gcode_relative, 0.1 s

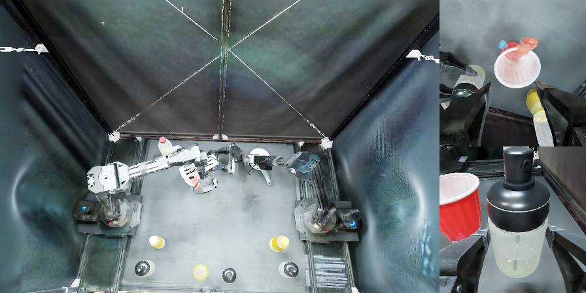R 274 30 85, 6 99 -16, 100 -6 -1, 62. L 147 87 227, 1 2 -100, -44 90 1, 52. Camera -221 8 1250, 44 -1 -90, 3 -100 2

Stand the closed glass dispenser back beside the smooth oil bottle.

T1 G91 G1 X7.3 Y11.4 Z0.1 A0.0 B0.0 C0.0 S46.6
T2 G91 G1 X-0.3 Y-0.3 Z-0.4 A0.0 B0.0 C0.0 S53.6
